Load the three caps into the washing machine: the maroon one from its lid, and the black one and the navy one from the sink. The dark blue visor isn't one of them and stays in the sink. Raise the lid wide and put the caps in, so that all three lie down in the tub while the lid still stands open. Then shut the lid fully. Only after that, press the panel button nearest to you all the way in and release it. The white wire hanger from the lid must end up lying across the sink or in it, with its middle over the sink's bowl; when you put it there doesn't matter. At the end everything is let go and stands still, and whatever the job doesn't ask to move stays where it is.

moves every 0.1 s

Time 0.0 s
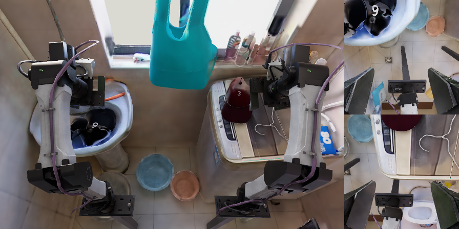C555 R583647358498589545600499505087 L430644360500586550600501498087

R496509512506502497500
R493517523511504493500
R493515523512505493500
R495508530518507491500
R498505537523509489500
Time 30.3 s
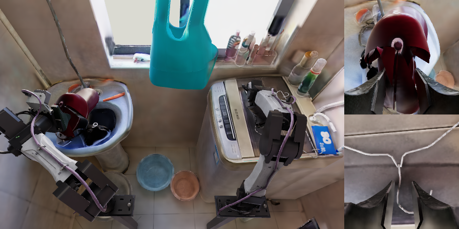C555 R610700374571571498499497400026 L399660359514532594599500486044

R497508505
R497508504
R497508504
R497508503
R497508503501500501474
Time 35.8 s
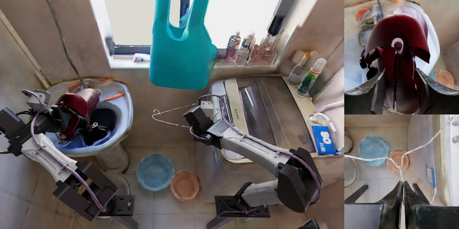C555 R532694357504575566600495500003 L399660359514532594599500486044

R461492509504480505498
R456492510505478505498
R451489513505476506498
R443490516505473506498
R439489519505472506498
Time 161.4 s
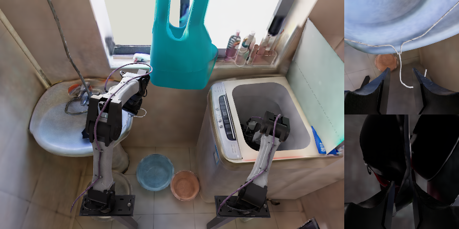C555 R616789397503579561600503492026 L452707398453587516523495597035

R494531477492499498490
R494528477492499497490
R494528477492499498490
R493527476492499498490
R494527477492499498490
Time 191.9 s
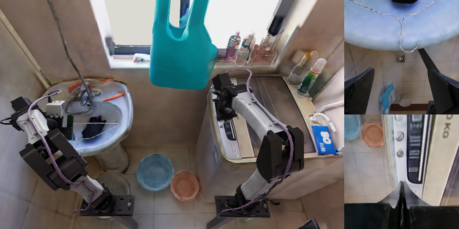C555 R559691371514593535598482507000 L387693353500590544600500499087

R502538520
R503532516
R504530513
R504528509
R504530506
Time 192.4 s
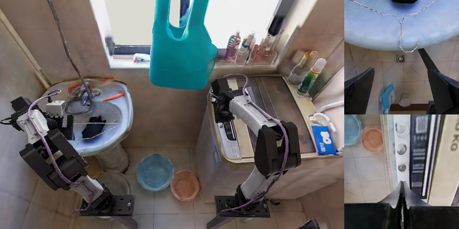C555 R559699374514592537598482506000 L387693353500590544600500499087

R504529505
R504527504
R504526504
R503525504
R503524503
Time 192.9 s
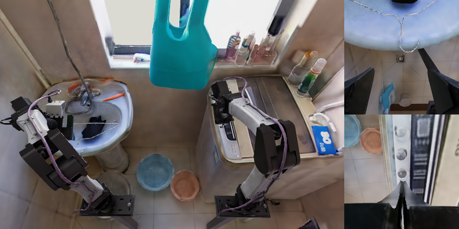C555 R560702375514591538598482505000 L387693353500590544600500499087

R504525502
R504525502
R504524502
R503522502497498501500
R502519501498498501500
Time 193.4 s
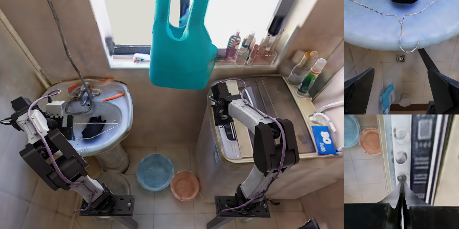C555 R560705375515591538598482506000 L387693353500590544600500499087

R502518501498498501500
R502517500497499501500
R502516500497499501500
R501514500
R501511499
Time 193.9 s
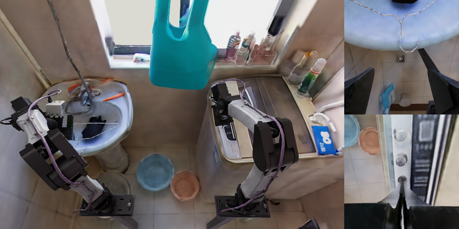C555 R561707376514592537598482507000 L387693353500590544600500499087

R501511499
R501511499
R501511499
R501511499
R501511499
R501511500
R501511499
R501511499
R501511500
R499500499
R497489499
R495477497499500501514
R494465496499500501509
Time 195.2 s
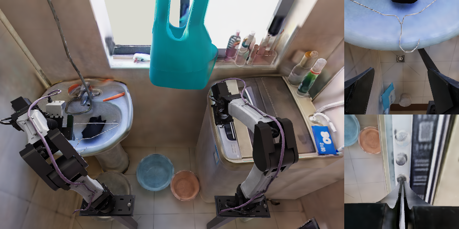C555 R561706376514592537598482507002 L387693353500590544600500499087

R495452488499500501540
R495440481499501501537
R496432473499501501540
R496428469500501501540
R497448472499501501534
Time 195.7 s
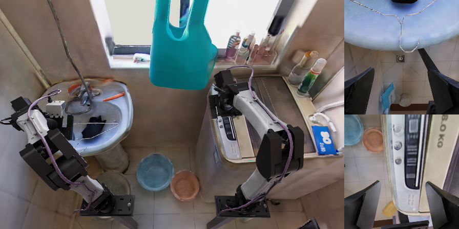C555 R560686374513591539598483507077 L387693353500590544600500499087

R499469476497501500517
R499485480496501500500
R499489486
R497488490
R497488493
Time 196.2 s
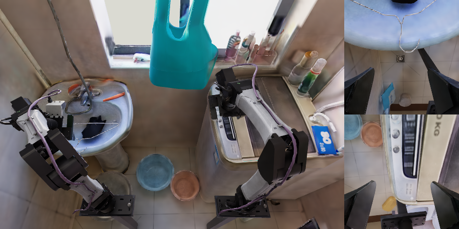C555 R560682370514593535598482508087 L387693353500590544600500499087

R497488494
R498490496
R499493498
R500496499
hold
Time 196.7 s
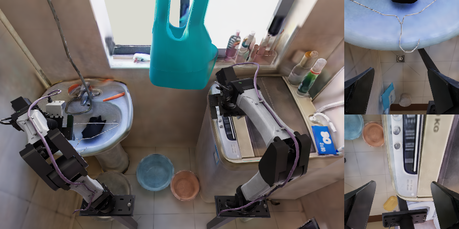C555 R560680368513592536598483507087 L387693353500590544600500499087

hold
hold
hold
hold
hold
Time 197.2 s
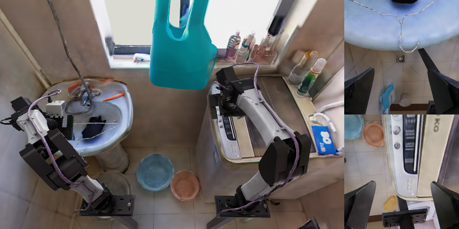C555 R560680368513592536598483507087 L387693353500590544600500499087

hold
hold
hold
hold
hold
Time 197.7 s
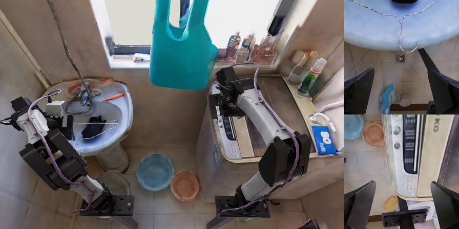C555 R560680368513592536598483507087 L387693353500590544600500499087

hold
hold
hold
hold
hold
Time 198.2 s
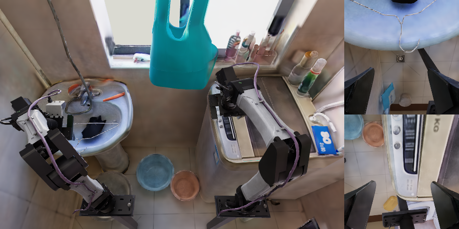C555 R560680368513592536598483507087 L387693353500590544600500499087

done
